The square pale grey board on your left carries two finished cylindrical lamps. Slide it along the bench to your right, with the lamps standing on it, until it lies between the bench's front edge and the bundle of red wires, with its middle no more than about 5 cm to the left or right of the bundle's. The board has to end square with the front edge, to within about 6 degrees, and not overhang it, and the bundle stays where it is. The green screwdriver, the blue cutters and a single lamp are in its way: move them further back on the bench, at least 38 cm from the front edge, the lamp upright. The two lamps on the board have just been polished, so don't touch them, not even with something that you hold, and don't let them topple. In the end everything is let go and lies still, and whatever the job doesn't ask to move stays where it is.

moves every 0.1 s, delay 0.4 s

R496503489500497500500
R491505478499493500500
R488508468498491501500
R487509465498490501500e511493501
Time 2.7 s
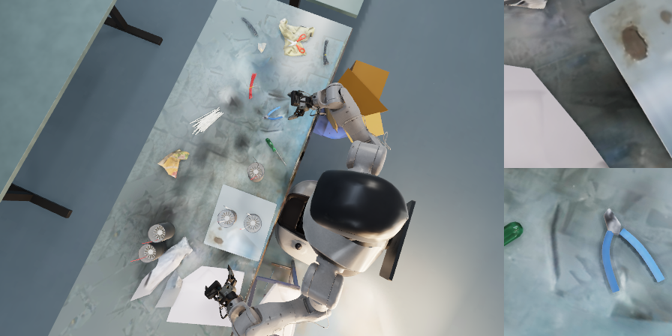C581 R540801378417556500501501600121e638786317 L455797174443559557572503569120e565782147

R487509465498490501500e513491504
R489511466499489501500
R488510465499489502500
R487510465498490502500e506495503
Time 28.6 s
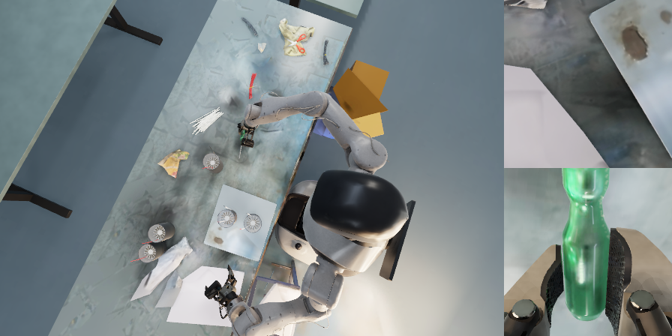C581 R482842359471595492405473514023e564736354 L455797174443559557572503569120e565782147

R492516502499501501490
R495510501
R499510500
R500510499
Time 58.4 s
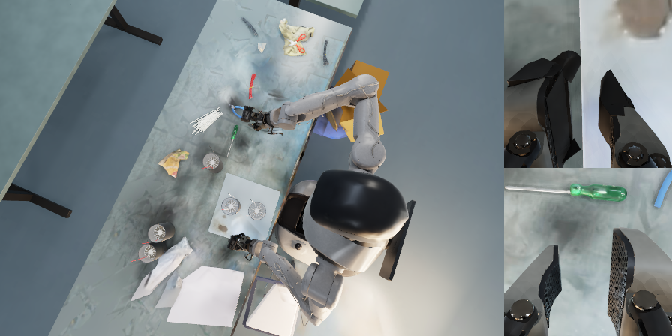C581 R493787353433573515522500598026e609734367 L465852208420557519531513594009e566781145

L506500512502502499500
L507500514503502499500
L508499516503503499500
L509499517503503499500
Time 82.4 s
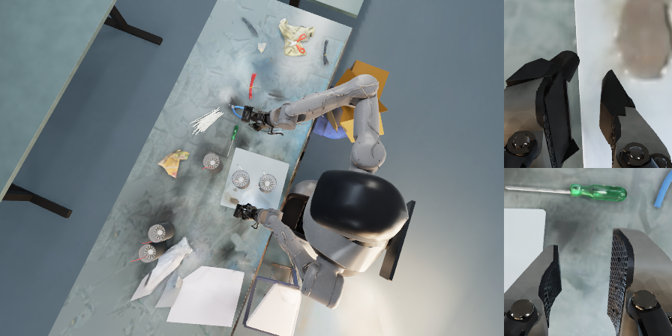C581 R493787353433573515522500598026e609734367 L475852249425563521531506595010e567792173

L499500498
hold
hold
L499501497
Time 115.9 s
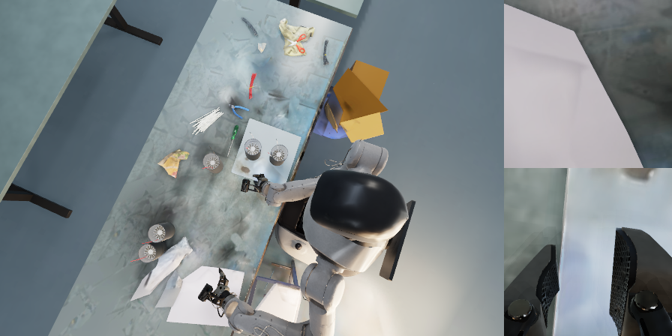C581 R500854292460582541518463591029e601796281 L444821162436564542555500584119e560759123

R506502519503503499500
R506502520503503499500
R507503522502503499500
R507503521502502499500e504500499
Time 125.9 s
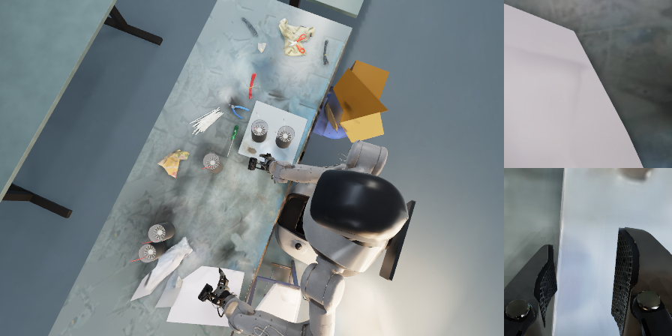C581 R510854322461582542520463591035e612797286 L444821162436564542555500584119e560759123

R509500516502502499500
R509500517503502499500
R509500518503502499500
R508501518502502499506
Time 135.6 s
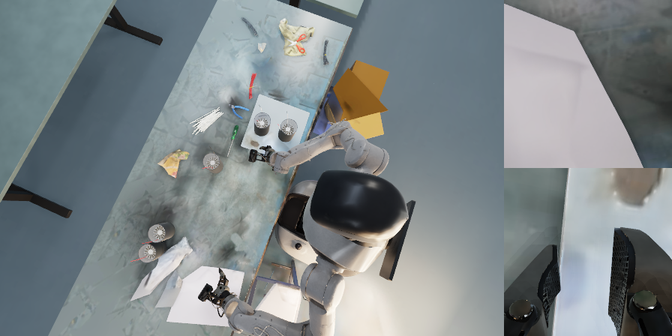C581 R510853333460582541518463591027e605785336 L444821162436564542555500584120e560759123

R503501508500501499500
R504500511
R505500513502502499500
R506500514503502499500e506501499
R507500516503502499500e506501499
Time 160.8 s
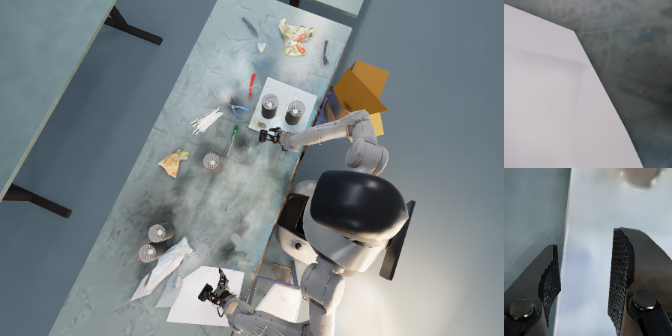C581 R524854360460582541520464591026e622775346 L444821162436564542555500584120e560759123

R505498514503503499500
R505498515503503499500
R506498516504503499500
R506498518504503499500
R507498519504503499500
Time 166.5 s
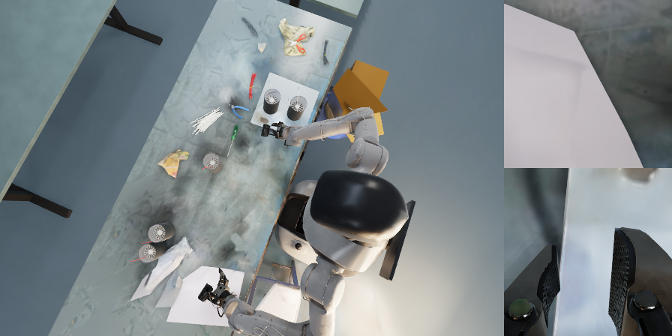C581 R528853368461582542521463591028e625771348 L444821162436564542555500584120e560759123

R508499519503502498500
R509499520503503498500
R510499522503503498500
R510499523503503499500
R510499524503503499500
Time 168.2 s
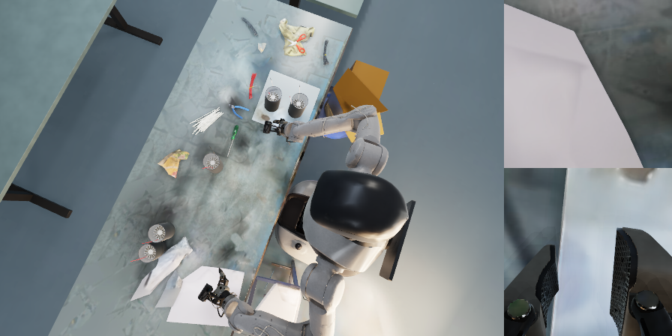C581 R530853373460582541520464591029e627769349 L444821162436564542555500584120e560759123

R502499505502502499500
R497498493500500500500
R491492481
R486486472
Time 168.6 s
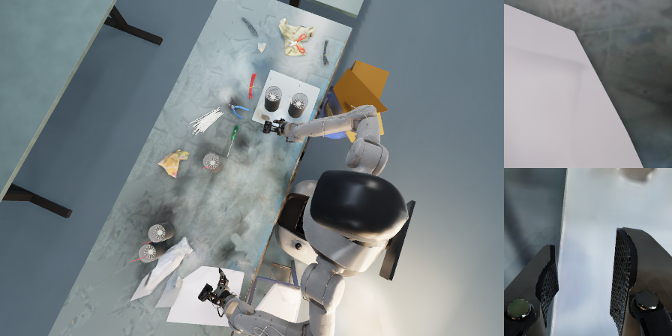C581 R530853373460582541520464591029e626769349 L444821162436564542555500584120e560759123

R484485470
R480480469495497505526
R475474465491495507526
R473469465489494509540
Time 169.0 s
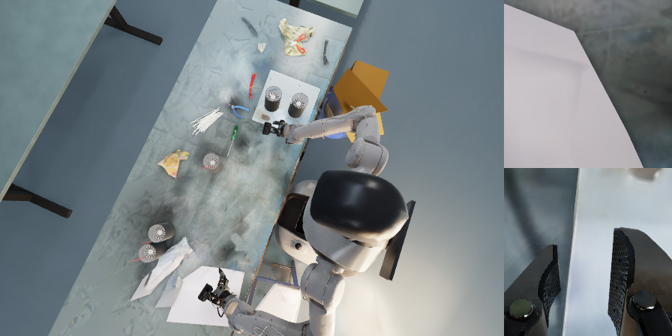C581 R529851369461582542520463591027e626770349 L444821162436564542555500584120e560759123

R473468467489494509532
R478473474491495508539
R482478479492496506525
R490488489496498503513
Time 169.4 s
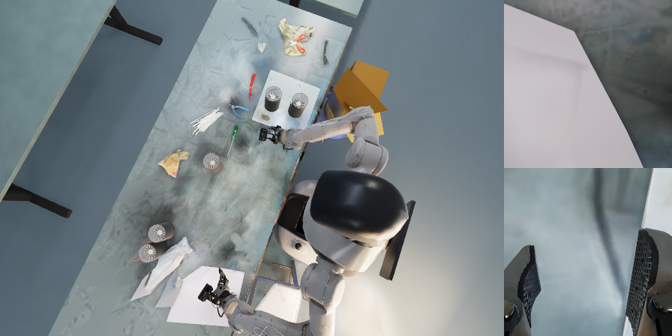C581 R521843355454583533518473595055e624771348 L444821162436564542555500584120e560759123

R495494497
hold
hold
hold
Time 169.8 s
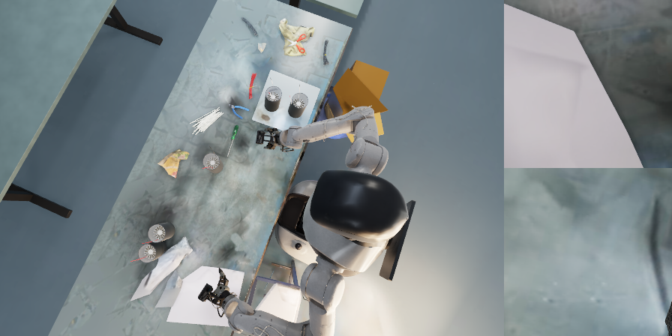C581 R513834345445581519513486598098e624771349 L444821162436564542555500584120e560759123

hold
hold
hold
hold
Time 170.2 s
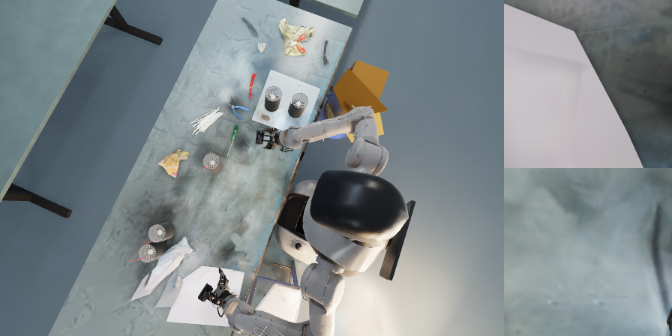C581 R513833345445581519513486598099e624771349 L444821162436564542555500584120e560759123

hold
hold
hold
hold
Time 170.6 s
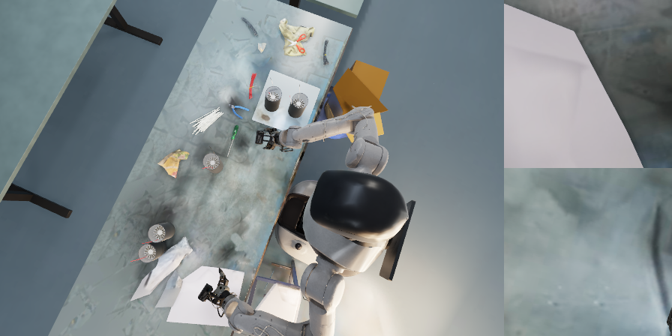C581 R513833345445581519513486598099e624771349 L444821162436564542555500584120e560759123

hold
hold
hold
hold
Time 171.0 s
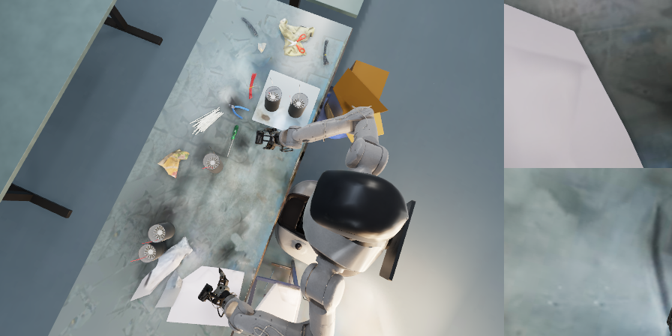C581 R513833345445581519513486598099e623771348 L444821162436564542555500584120e560759123

hold
hold
hold
hold
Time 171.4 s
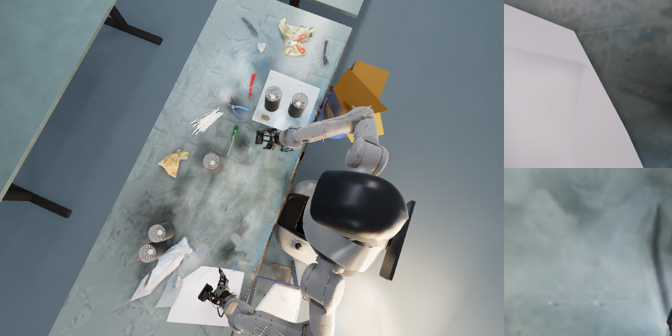C581 R513833345445581519513486598099e623771348 L444821162436564542555500584120e560759123

done
